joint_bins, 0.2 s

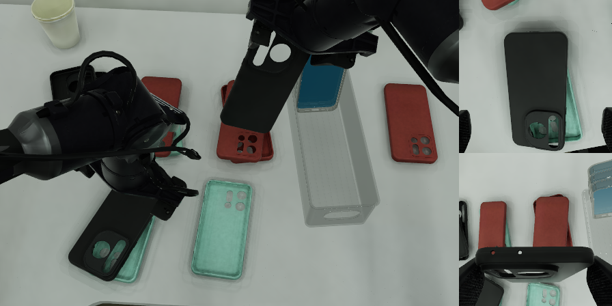R joints 26 110 -106 8 61 26, 436 -66 247, 40 33 -86, 3 -94 -34, 78. L joints -41 103 -74 16 67 -26, 289 129 115, 11 19 -97, -36 -91 -22, 98. Camera 20 -28 691, 50 4 -86, 8 -100 0

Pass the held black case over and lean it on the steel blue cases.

122 128 132 101 115 116 173 150 124 131 104 127 157 255
